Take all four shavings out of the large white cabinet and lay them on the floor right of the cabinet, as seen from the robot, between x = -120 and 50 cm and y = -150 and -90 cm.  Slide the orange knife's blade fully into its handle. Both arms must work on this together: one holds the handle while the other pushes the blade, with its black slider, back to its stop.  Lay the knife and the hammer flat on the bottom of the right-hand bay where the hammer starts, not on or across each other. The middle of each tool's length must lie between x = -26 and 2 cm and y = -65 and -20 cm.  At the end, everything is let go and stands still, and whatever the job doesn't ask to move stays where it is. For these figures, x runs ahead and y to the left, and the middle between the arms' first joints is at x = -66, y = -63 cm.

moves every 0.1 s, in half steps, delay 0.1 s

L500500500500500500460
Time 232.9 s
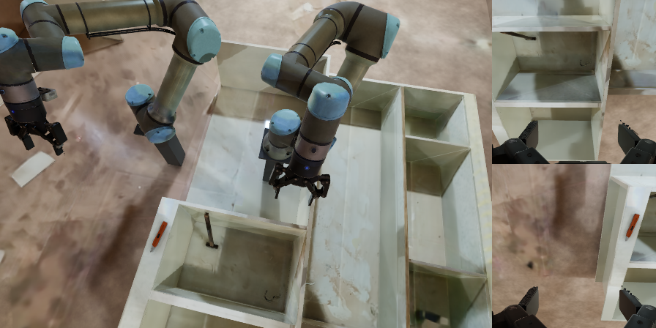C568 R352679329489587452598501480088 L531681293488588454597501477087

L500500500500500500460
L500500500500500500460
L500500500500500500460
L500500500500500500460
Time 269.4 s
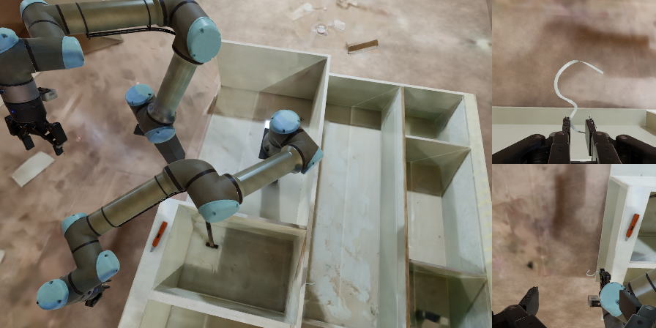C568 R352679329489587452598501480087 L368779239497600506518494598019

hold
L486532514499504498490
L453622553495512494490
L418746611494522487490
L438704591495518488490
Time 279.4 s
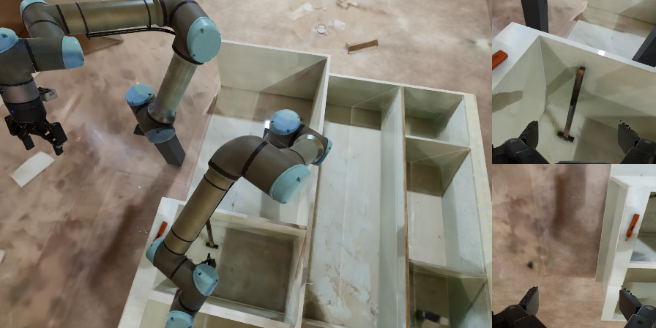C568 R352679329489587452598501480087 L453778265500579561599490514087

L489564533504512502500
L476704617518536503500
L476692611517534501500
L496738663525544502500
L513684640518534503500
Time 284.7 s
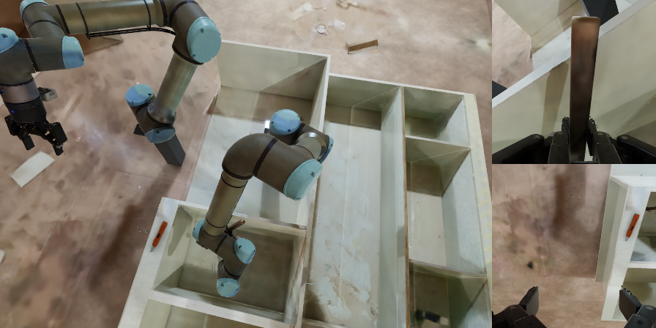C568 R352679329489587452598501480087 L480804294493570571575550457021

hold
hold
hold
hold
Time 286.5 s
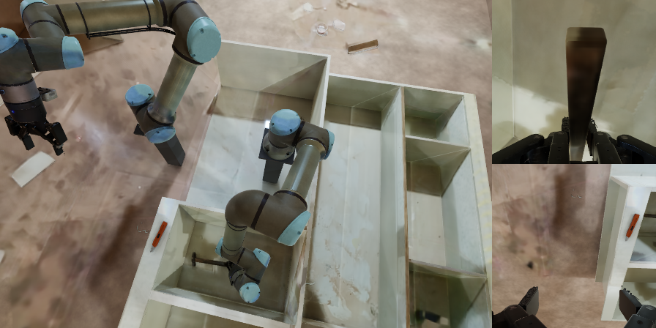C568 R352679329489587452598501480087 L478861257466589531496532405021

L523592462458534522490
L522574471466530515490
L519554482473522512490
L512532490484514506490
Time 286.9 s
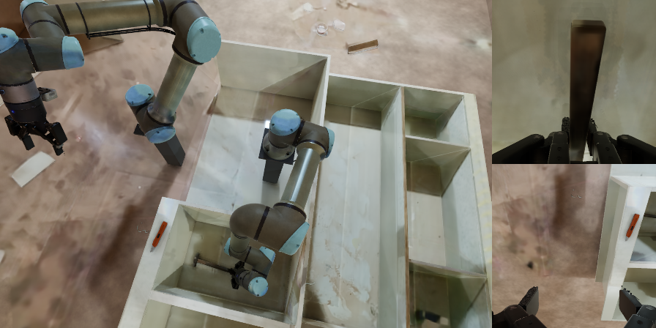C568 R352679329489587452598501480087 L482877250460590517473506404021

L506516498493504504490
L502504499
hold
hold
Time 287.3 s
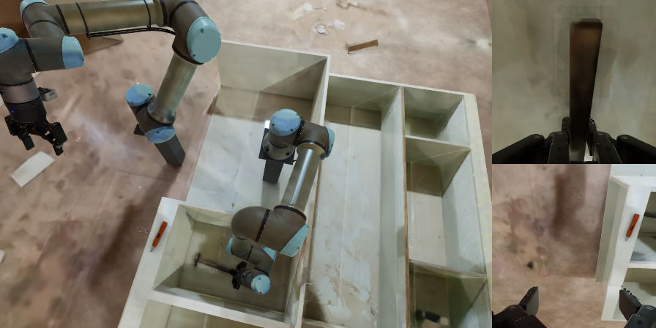C568 R352679329489587452598501480087 L483880249458590513469500405021

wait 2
L501502502
hold
L501504502
L500504500
L500504500
hold
L500502500
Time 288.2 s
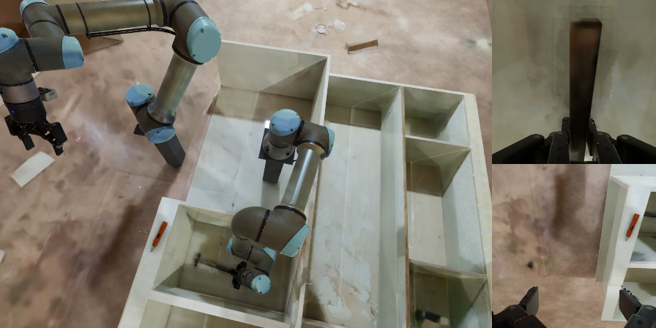C568 R352679329489587452598501480087 L483881249458590514470500405021

L500504500
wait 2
L500502500
hold
L500504500
hold
L499504498
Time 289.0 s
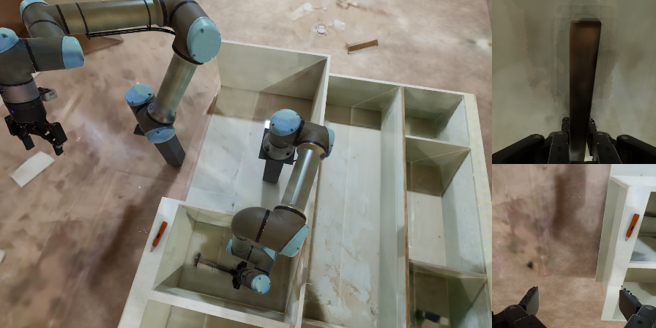C568 R352679329489587452598501480087 L483881249458590513469500405021

hold
L500504500
hold
hold
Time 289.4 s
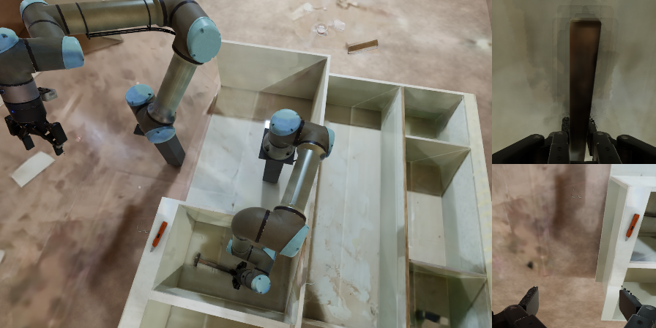C568 R352679329489587452598501480087 L483882249458590513469500405021

L500502500
L500504500
L500504500
hold
L500502500
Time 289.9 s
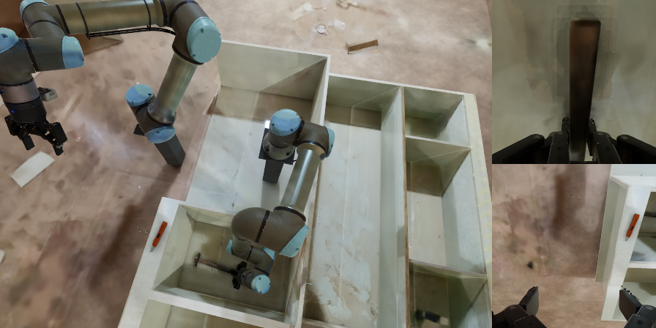C568 R352679329489587452598501480087 L483883249458590513469500405021

L500504500
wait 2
L500502500
hold
L500504500
hold
L500504500
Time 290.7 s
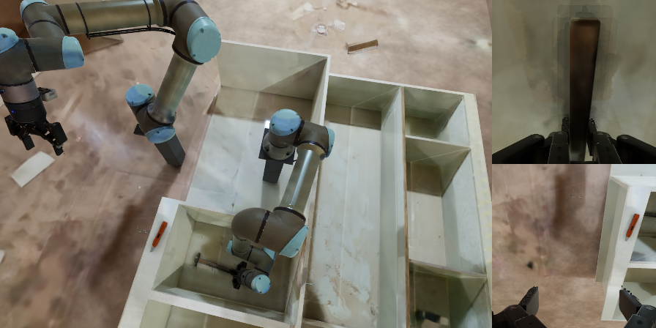C568 R352679329489587452598501480087 L483883249458590513469500405021

hold
L500504500
hold
hold
L500502500
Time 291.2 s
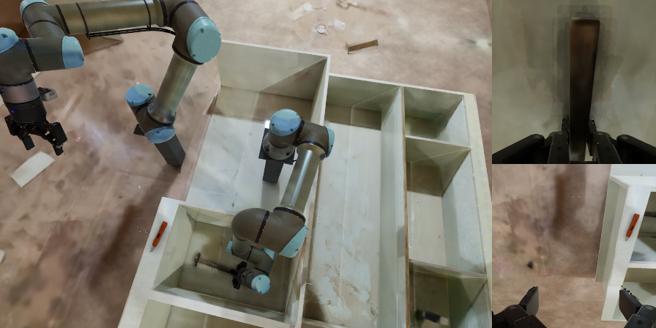C568 R352679329489587452598501480087 L483884249458590513469500405021

L500504500
hold
L500500500
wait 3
L500500500
L500498500
L500498500500500500522
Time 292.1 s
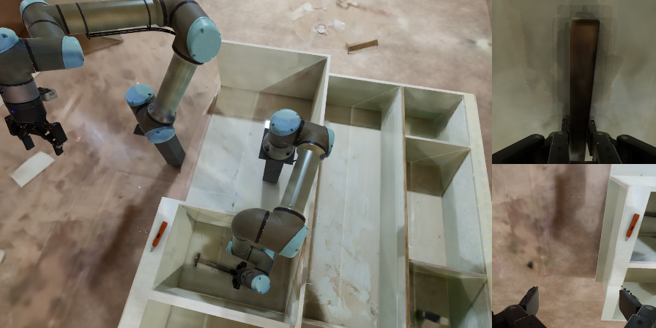C568 R352679329489587452598501480087 L483884249458590513469500405020

L500498500500500500522
L500498500500500500522
L499498498500500500513
hold
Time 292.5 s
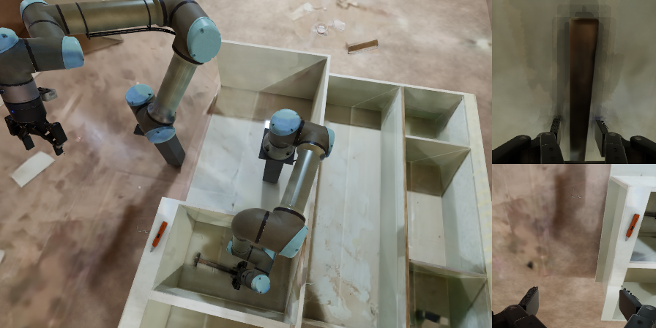C568 R352679329489587452598501480087 L483884249458590514469500405042

hold
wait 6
L503486500
L505472503502498499500
L498444504503490495500
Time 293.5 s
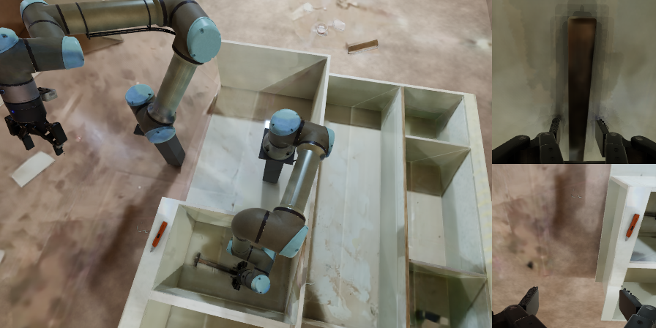C568 R352679329489587452598501480087 L483883249458590513470500405042

L490426503508482491500
L467402501511472485500
L452392501514468483500
L440390506513464481500
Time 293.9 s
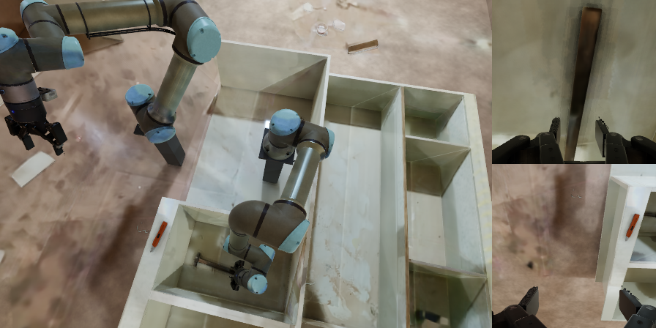C568 R352679329489587452598501480087 L480869249462592513482507402042

L440394509511462483500
L438398513511460483505
L439400515510460484505
L439404520510462484506
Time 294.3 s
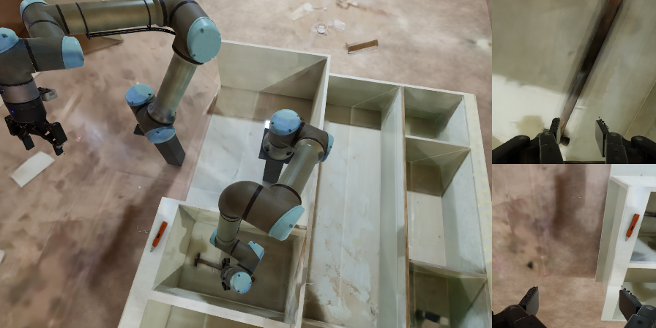C568 R352679329489587452598501480087 L469849251470594512507515401045

L441406523507462484500
L441408526506460485500
L443408529503460485500
L445410533503460487500
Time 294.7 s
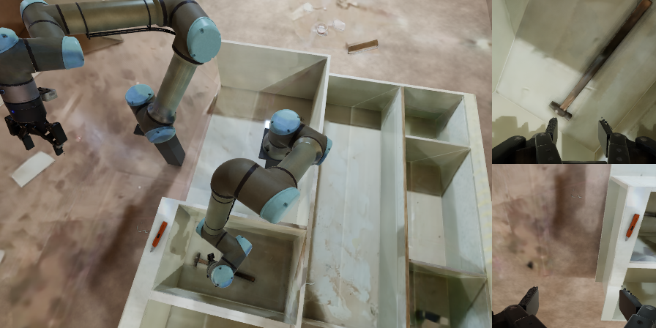C568 R352679329489587452598501480087 L458832255476597509532517407048

L444410536503460487500
L448414538501458489500
L451414541501458489500
L454416544499458490500
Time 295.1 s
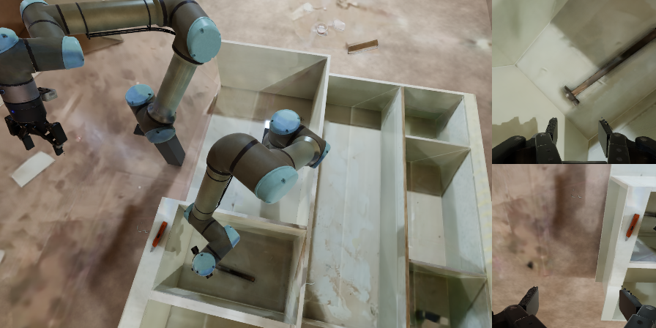C568 R352679329489587452598501480087 L448816261482598505556514419048

L455414546498458491500
L459416548496458493500
L462418548496460493500
L464420551496460495500
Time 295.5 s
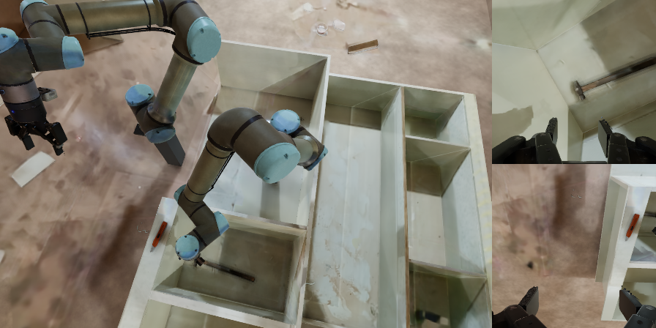C568 R352679329489587452598501480087 L440800269487599499576510436048

L466420552496458495500
L473430549496462498500
L476440543496466498500
L489468525497482500500
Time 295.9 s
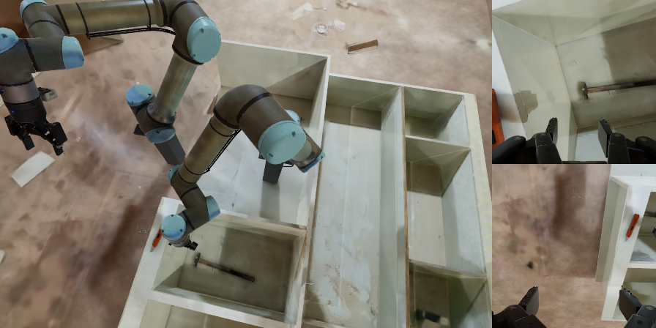C568 R352679329489587452598501480087 L434786278490599494590507457048

L496486511499492498500
hold
hold
hold
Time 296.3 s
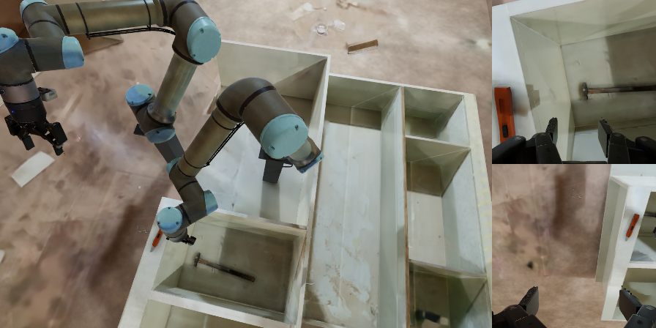C568 R352679329489587452598501480087 L433783280491599492592506462048

hold
L470506517497498500500
L407518560491494495500
L350528605485492494500
L360526604485492494500
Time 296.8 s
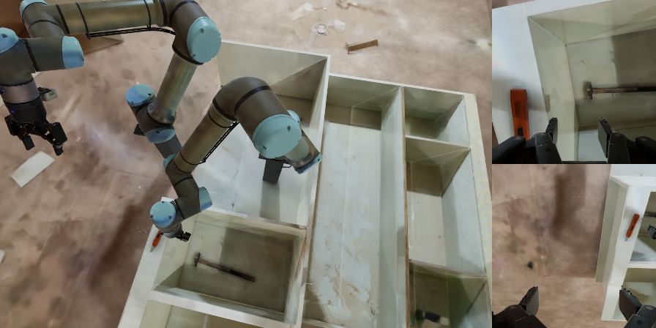C568 R352679329489587452598501480087 L424785286492599489593503464048

L426516562493496498500
L479506518
hold
hold
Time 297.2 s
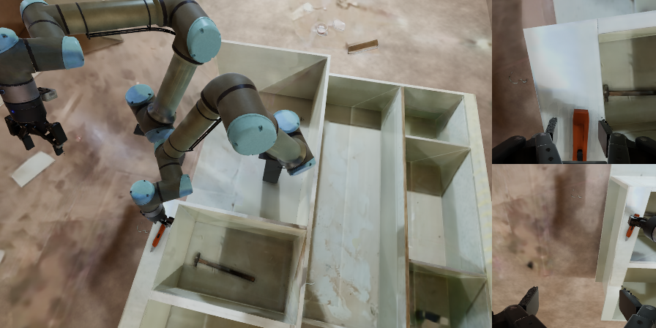C568 R352679329489587452598501480087 L410787297494599484594500466048

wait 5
L502508496
L504524489
L506530485
L502520490
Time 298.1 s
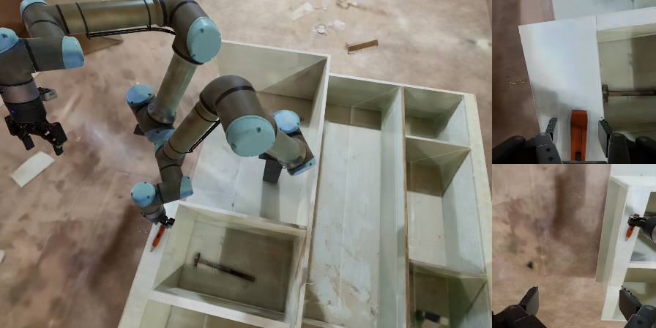C568 R352679329489587452598501480087 L411790295494599484594500466048

L500506497
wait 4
L500502500
hold
hold
L500502500
L500504500
L500504500
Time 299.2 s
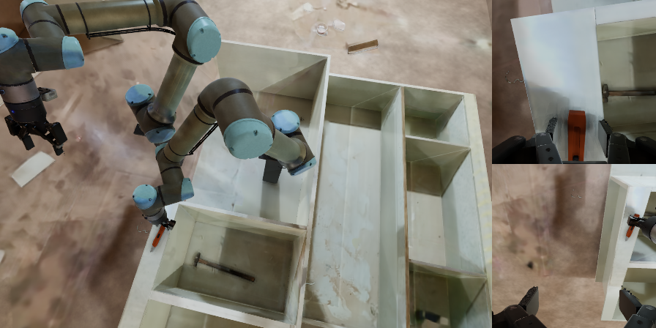C568 R352679329489587452598501480087 L411792294494599484594500466048

hold
L500502500
hold
L500504500
hold
L500504500
hold
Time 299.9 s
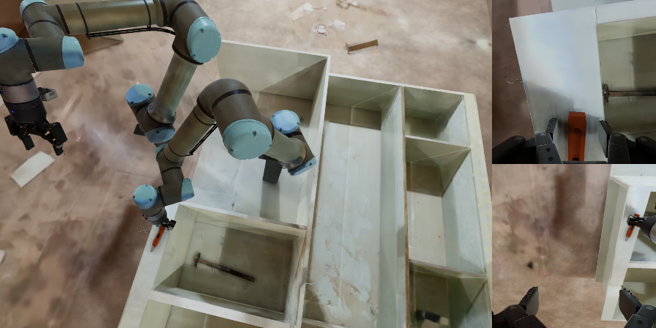C568 R352679329489587452598501480087 L411793294494599484594500466048

L500504500
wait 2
L500502500
L500504500
L500504500
hold
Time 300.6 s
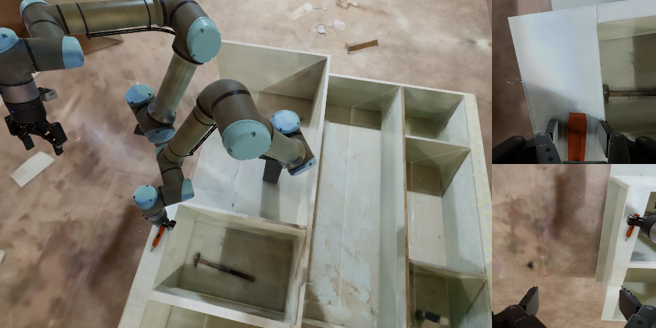C568 R352679329489587452598501480087 L411793294494599484594500466048

L500500500
hold
L500498500
hold
L500496500
L500494500
L501492502
L500492500
R500500500500500500460 L500494500498500501460
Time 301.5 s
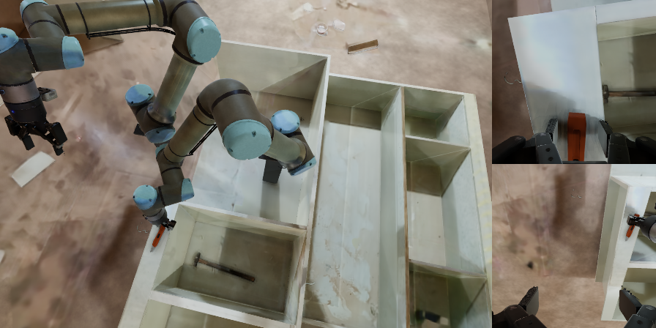C568 R352679329489587452598501480087 L411793295494599484594500466048

R500500500500500500460 L499496498498500501460
R500500500500500500460 L499496498498500501460
R500500500500500500460 L500492500500500500469
R500500500500500500460 L500494500500498500479
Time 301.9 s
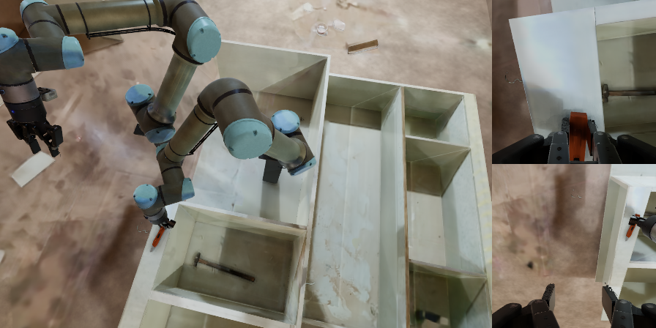C568 R352679329489587452598501480051 L411792295494598484594500466021

R500500500500500500460 L502494499500498500479
R500500500500500500465 L499496498500500500479
R500500500500500500481
R500500500500500500493
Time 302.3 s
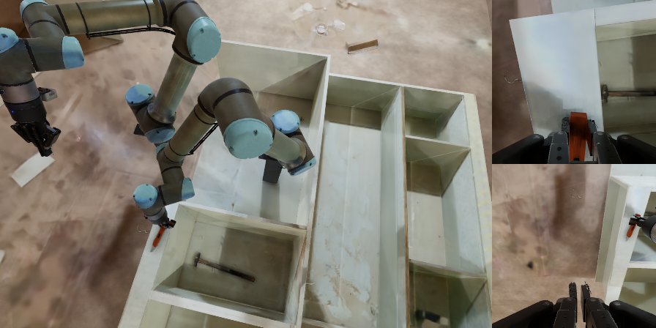C568 R352679329489587452598501480004 L411792295494599484594500466021

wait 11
R500502497
R498508488503500495500
R495518473507500486500
R494532455513500478500
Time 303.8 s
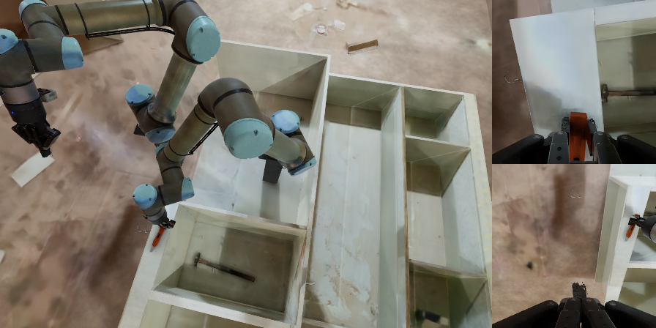C568 R352680328490588453598500480000 L411792295494599484594500466021

R497544440518500475500
R501560426525500471500
R506576414531502469500
R517594402535502468500
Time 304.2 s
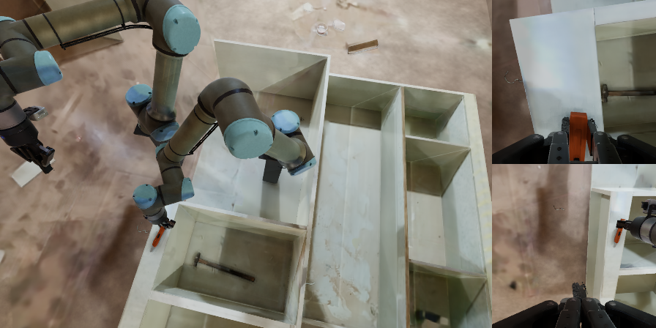C568 R352689317505593464597487479000 L411792295494599484594500466021

R530612396540502469500
R547630391545500473500
R562648390549500477500
R579664395553498482500
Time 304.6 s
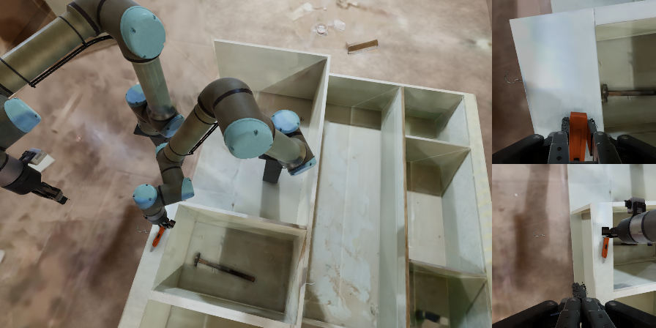C568 R358709298523597488593475473000 L411792295494599484594500466021

R593676406554498486500
R605684420553498492500
R613688436553498498500
R616684455551496502500
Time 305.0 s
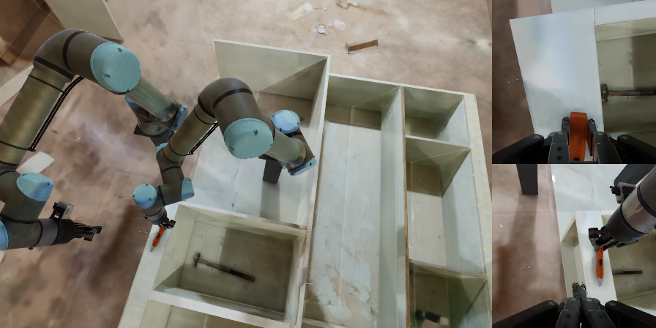C568 R375741282530593521591478465000 L411792295494599484594500466021

R616676473546494505500
R609664490540494508500
R597646500535494510500
R580620506529494510500
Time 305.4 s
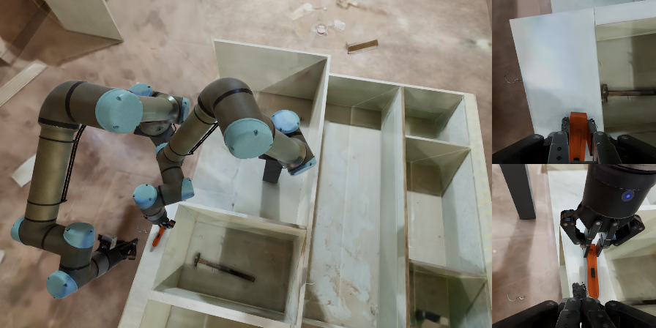C568 R395772277526584547593491464000 L411792295494599484594500466021

R560590510522494508500
R538556508514496504500
R517526504507498502500
R504508502
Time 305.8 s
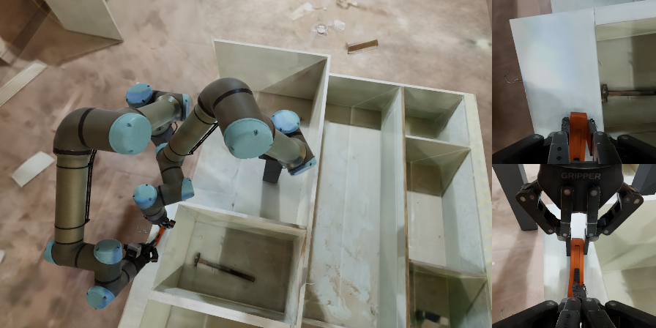C568 R405787278521579558594500466000 L411792295494599484594500466021

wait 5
R501502502
R501502502
R501504502
hold
R501504502
hold
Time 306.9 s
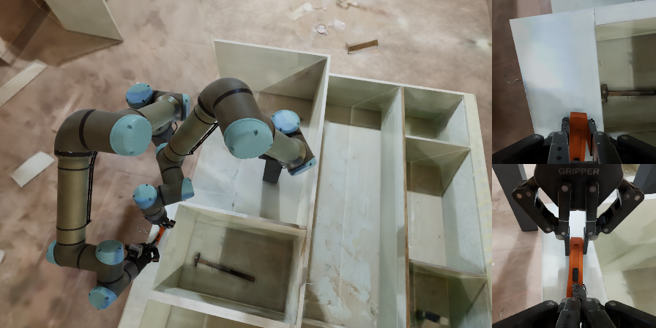C568 R405788278521578558594500466000 L411792295494599484594500466021

R501502502
R501502502
hold
R500502503
R500502503
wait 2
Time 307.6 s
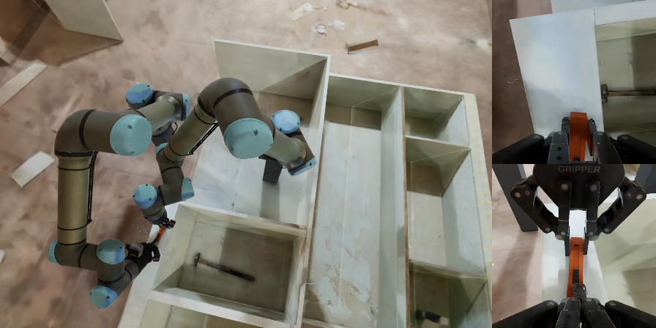C568 R406789279521578559594500467000 L411792295494599484594500466021

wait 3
R501500504
R504500515
R505500519
R504500515
R502500506
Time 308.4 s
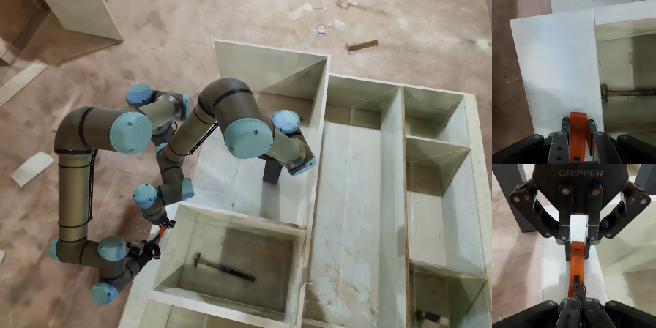C568 R406789281521579558594500466000 L411792295494599484594500466021

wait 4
R503500503
R504500507
R506500510
R506500510
